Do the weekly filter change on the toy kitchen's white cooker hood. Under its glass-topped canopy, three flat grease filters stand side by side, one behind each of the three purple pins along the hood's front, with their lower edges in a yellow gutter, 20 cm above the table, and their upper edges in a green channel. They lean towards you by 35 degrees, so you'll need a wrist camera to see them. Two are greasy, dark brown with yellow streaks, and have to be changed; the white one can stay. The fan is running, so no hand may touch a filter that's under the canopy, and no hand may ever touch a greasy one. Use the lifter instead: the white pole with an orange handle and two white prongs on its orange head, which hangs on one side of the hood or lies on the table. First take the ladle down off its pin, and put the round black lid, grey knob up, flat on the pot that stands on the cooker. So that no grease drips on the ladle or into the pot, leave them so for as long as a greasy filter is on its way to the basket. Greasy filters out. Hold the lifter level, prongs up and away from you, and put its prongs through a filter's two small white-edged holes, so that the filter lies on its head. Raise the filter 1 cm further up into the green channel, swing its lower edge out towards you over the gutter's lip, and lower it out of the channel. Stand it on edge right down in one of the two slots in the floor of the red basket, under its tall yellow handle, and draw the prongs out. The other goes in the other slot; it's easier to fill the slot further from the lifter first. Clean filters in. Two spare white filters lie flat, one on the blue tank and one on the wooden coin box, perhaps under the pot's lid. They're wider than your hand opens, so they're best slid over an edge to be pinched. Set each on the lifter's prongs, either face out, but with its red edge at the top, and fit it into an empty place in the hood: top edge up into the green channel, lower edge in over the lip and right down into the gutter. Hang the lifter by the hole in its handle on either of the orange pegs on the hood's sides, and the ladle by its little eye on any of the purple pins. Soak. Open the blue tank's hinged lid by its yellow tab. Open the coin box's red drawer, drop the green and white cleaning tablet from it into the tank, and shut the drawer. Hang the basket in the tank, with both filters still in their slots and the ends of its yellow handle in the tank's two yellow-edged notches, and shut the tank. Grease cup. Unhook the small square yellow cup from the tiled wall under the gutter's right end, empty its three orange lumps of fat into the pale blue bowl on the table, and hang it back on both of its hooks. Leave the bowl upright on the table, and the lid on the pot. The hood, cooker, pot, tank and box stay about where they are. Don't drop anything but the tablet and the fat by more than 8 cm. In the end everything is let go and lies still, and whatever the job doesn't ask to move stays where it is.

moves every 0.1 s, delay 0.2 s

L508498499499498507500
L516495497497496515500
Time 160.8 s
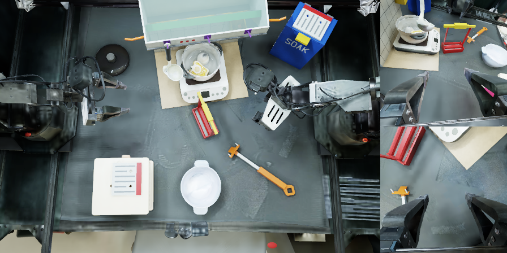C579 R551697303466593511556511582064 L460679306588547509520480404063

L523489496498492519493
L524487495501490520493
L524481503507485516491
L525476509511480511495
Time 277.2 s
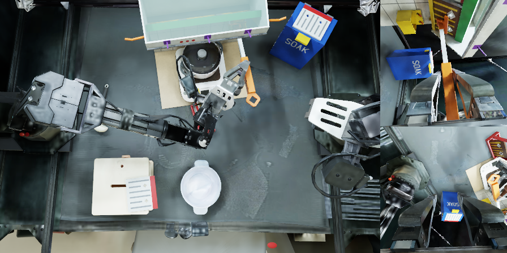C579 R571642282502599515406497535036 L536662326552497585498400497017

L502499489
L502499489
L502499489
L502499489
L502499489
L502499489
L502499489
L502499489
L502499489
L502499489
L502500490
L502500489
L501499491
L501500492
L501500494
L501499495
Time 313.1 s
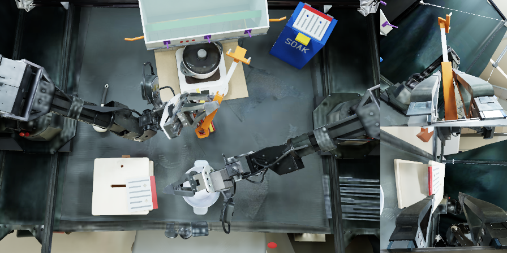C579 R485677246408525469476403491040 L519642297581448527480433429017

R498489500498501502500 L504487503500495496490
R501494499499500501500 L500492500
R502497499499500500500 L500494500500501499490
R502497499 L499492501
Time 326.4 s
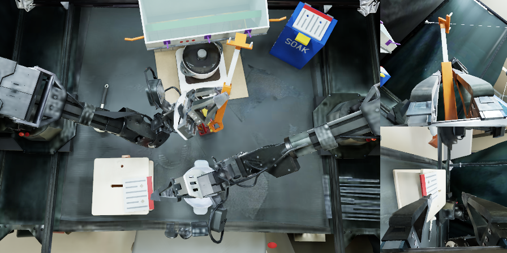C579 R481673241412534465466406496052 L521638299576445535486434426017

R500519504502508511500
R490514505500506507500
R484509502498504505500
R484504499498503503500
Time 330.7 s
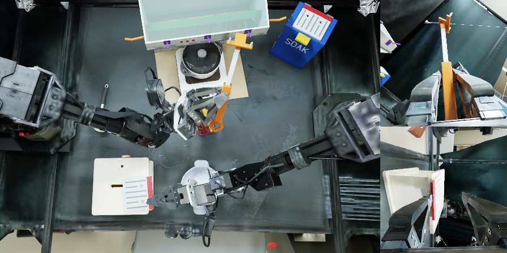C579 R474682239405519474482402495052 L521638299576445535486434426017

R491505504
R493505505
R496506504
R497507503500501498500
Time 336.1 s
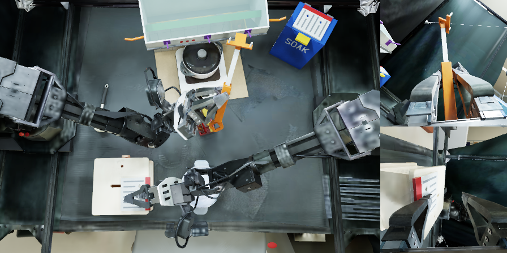C579 R462680242408533478468406492052 L521638299576445535486434426017

R499503501
R498503502
R499503501
R499502501
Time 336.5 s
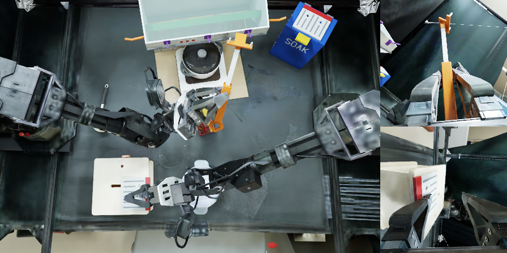C579 R462680242408533479468406492052 L521638299576445535486434426017

R498501502
R498502502
R498502502
R498503502
R498502502
R498502502
R498502502
R498502501
R499502501
R499502501
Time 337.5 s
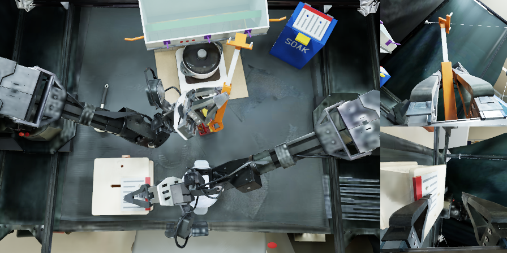C579 R462680242408534478467406492052 L521638299576445535486434426017

R499502501
hold
R499503501
R499502501
R499502501
R499502500
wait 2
R500502500
hold
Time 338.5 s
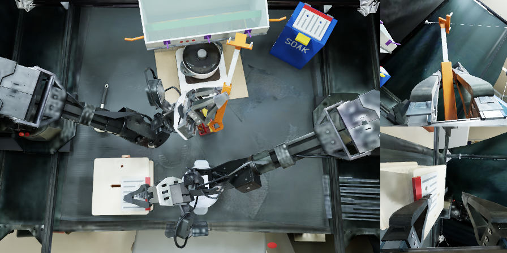C579 R462680242408534478467406493052 L521638299576445535486434426017

R504502499500499500500
R507502498
R510502498
R511503500
R512503499
R512503499
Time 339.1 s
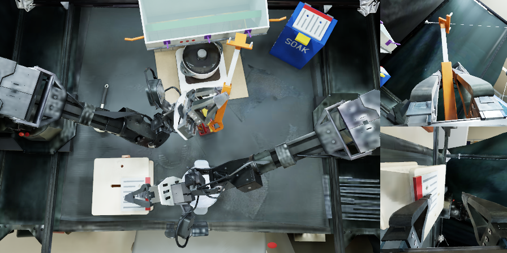C579 R463680242408533478468406493052 L521638299576445535486434426017

R510503497
R510503496
R511503496
R511504497
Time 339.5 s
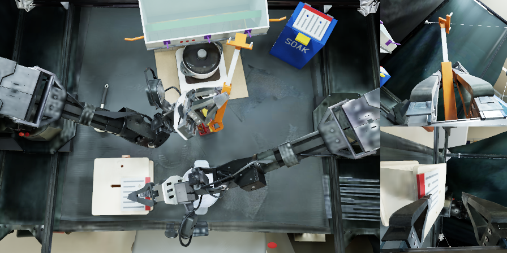C579 R464680243408533479468405493052 L521638299576445535486434426017

R509503496
R507503495
R505504497
R505504499
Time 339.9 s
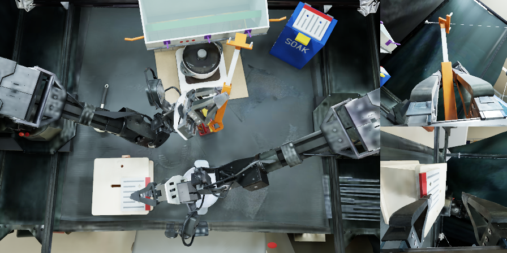C579 R466680243408532479468405493052 L521638299576445535486434426017

R505505498
R505504499
R505503499
R505504499
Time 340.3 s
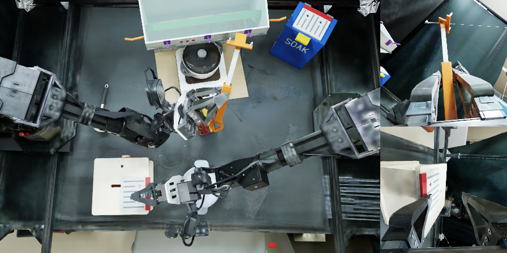C579 R466680243408532478469405493052 L521638299576445535486434426017

R505504499
R505504499
R505505499
R505504499
R504504499
R502503498
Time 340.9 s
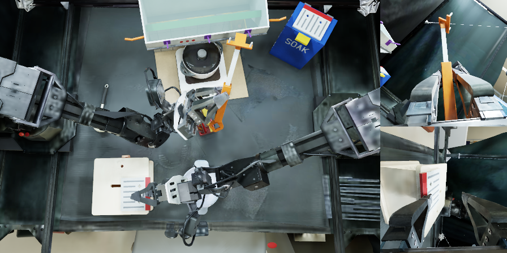C579 R466680243408533478468405493052 L521638299576445535486434426017

R502504498
R502503498
R502503498
R502503498
R502503498
R501503499
R501503498
R502503498
R499493500
R496483501
R485484498499496496491
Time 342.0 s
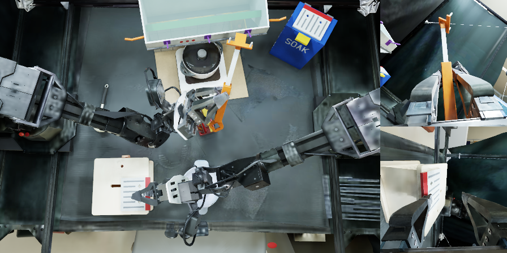C579 R467680243408533478467406492052 L521638299576445535486434426017

R473484495498493493491
R467487498499492490485
R466489502501492489489
R470493503503494487484
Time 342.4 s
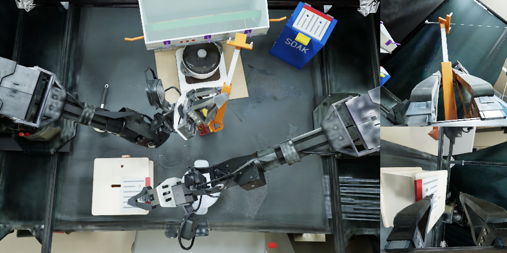C579 R462679239415543470458410490039 L521638299576445535486434426017

R474494502505496487489
R478498507509500488484
R481501510512504488489
R483501512510504492492
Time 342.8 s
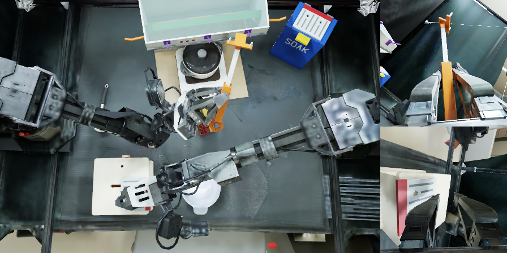C579 R455681239427561468441421483019 L521638299576445535486434426017

R485500511507504497500
R487501508503502501500
R488498506501501503500
R490498505500500503500
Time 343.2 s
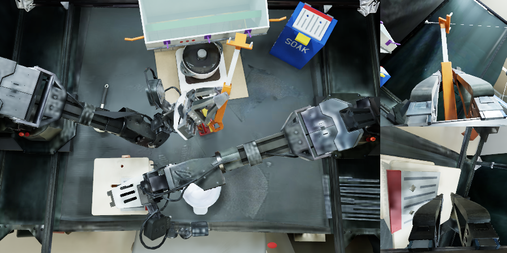C579 R452685242433571477433429479012 L521638299576445535486434426017

R493499504
R495501504501500502500
R496502506
R496501504
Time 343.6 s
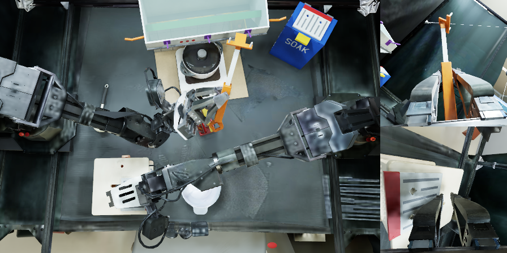C579 R451687242432570477433429479011 L521638299576445535486434426017

R497505505
R497507505
R498508505
R498506505
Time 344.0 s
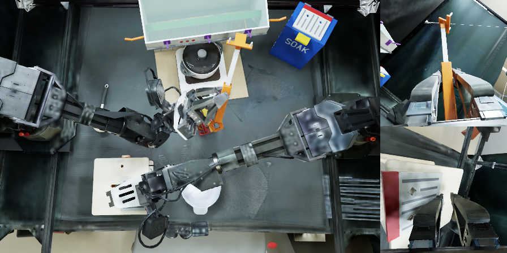C579 R450687242432569477434428478011 L521638299576445535486434426017

R498506505
R499505504
R499503503
R499505503
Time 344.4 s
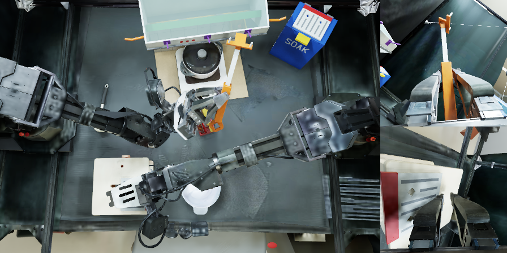C579 R450687242431569477435427479010 L521638299576445535486434426017

R499504503
R498504505
R498504504
R499504504
R499504504
R499504504
R498504505
R499504504
R502502502
R506500501
R507498501
R509499501
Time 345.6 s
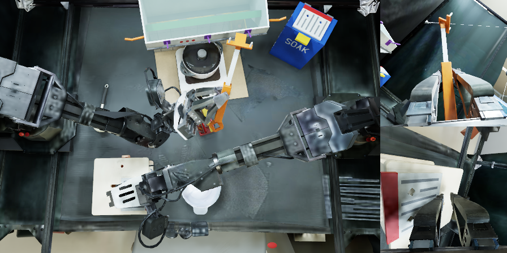C579 R451687242431569477434428479010 L521638299576445535486434426017

R510500500
R509499500
R506499499
R506499498
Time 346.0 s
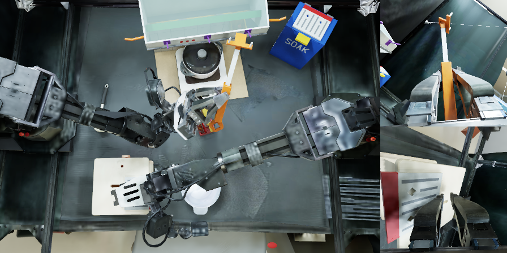C579 R453687243431569478434428479010 L521638299576445535486434426017

R507499498
R507500498
R505499498
R503500497
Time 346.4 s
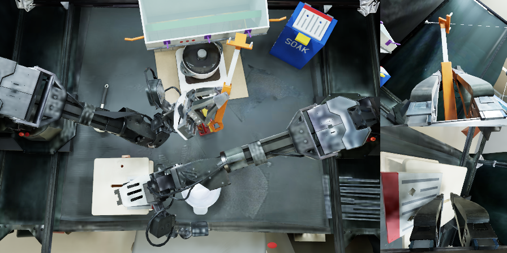C579 R455687243431569478434428479010 L521638299576445535486434426017

R502502498
R501502500
R501503500
R501503499
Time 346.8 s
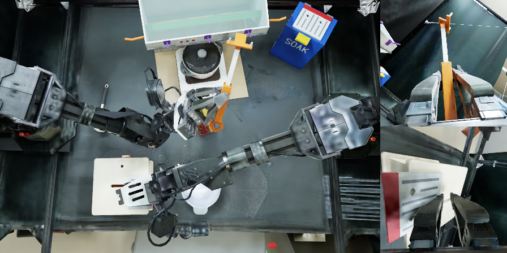C579 R455687243431569478434427479010 L521638299576445535486434426017

R501503500
R501502499
R501504500
R501503499
R501503500
R501503500
R501503500
R498493501499500500500
R495484502499500501500
R500481499499499502500
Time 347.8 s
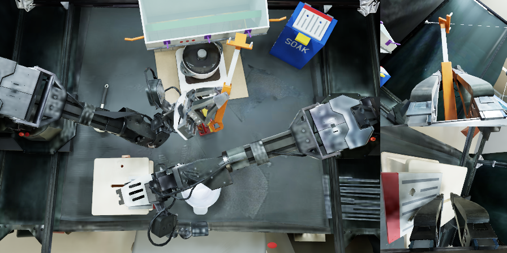C579 R456687243431569478434428479010 L521638299576445535486434426017

R503477496498499504500
R510473493495498509510
R516469487492496514510
R520468490491498517513
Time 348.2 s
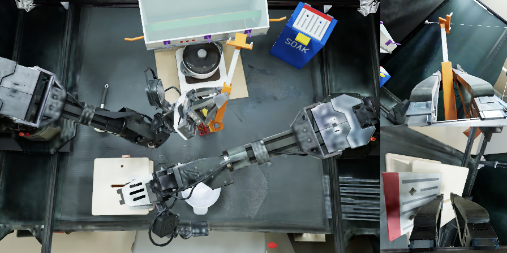C579 R458686243432569476434428480014 L521638299576445535486434426017

R521469495491500518509
R523471498492501519513
R525473501492502520509
R528478503493503521515
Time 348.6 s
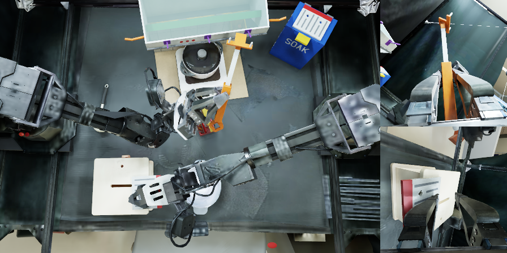C579 R466682241422554469448416485031 L521638299576445535486434426017

R532481501494502522511
R533488507496504521514
R531492511498505519509
R520493510500505513505
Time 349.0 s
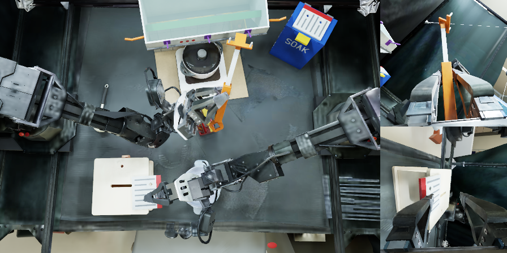C579 R477680242411534470467406493049 L521638299576445535486434426017

R510499506499503508500
R503505504499502505500
R501511502499502504500
R501510500
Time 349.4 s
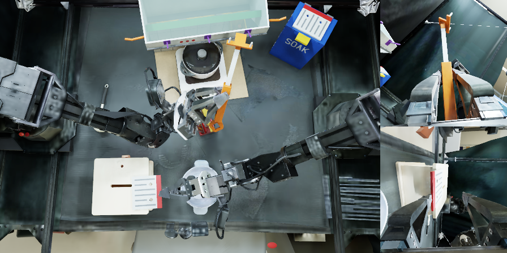C579 R483681245407525474476403494054 L521638299576445535486434426017

R496505498500500503500
R491503499500500503500
R490500499499500504500
R489497500499500504500
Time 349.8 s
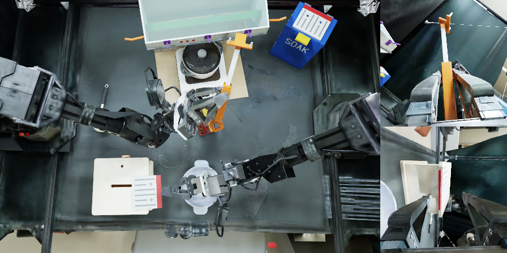C579 R483686245406524474477403494054 L521638299576445535486434426017

R489496502499501504500
R490498502499501503500
R489497503499501503500
R490495504499501503500
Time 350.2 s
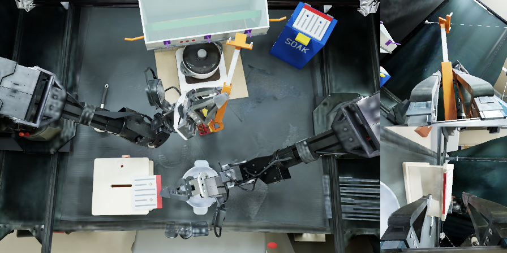C579 R482688244406523474477403494054 L521638299576445535486434426017

R492493503499501503500
R495491501
R497491500
R497491500
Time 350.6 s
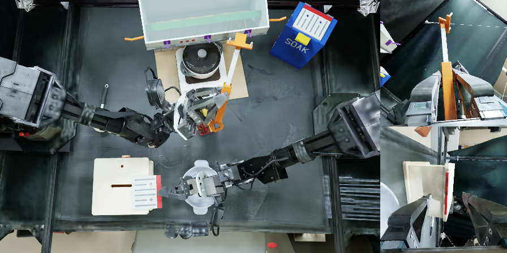C579 R481688245406523474477403494054 L521638299576445535486434426017

R497491499
R497491500
R497491498
R497491498
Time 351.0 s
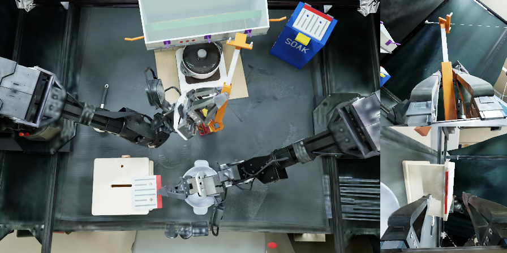C579 R481688245406523475478403495054 L521638299576445535486434426017

R497491498
R497491498
R497491499
R497491499
R497493499
R498495499
R499495499
R499496499
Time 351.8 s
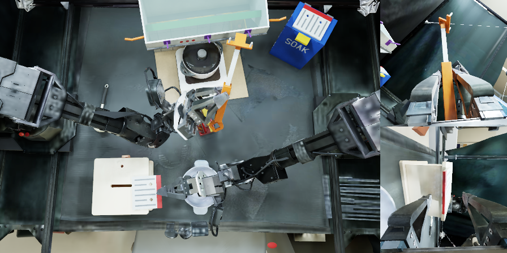C579 R480687245406522475479402495054 L521638299576445535486434426017

R500497499
R499496499
R500497499
R500496499
R500498499
R500497499
R499496499
R499496499
R500498500
R500497499
R500497499
R499496500
R494496500
R489496501500501500500
R487497503
R488499502
R492504503
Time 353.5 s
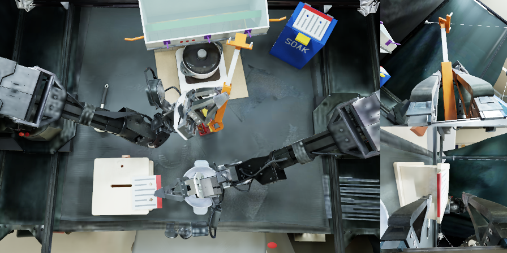C579 R478684244405520475481402495054 L521638299576445535486434426017

R495506505
R497507505501501499460
R498507505501501499460
R498507505501501499460
